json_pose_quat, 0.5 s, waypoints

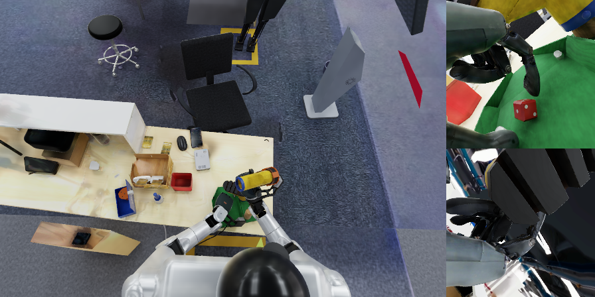R 370 -96 424, -31 10 95, 93 25 28, 54, tips 23 86 132, 2 163 142, -23 94 76, -48 99 82, -69 120 74. L 355 10 16, 13 15 -98, -85 52 -4, 38, tips 20 -62 78, 10 -142 140, -18 -101 65, -33 -120 76, -54 -128 64. Camera 46 55 1357, 45 -2 -89, -1 -100 2
{"right": {"position": [0.370, -0.096, 0.424], "rotation": [0.775, 0.056, -0.156, -0.610], "gripper": 0.054, "thumb": [0.023, 0.086, 0.132], "index": [0.002, 0.163, 0.142], "middle": [-0.023, 0.094, 0.076], "ring": [-0.048, 0.099, 0.082], "little": [-0.069, 0.120, 0.074]}, "left": {"position": [0.355, 0.010, 0.016], "rotation": [0.095, -0.487, 0.868, 0.032], "gripper": 0.038, "thumb": [0.020, -0.062, 0.078], "index": [0.010, -0.142, 0.140], "middle": [-0.018, -0.101, 0.065], "ring": [-0.033, -0.120, 0.076], "little": [-0.054, -0.128, 0.064]}}

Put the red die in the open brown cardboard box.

{"right": {"position": [0.370, -0.096, 0.423], "gripper": 0.005, "thumb": [0.023, 0.085, 0.132], "index": [0.002, 0.162, 0.142]}, "left": {"position": [0.355, 0.009, 0.016], "rotation": [0.097, -0.482, 0.870, 0.035], "gripper": 0.000, "thumb": [0.020, -0.065, 0.080], "index": [0.009, -0.130, 0.135]}}
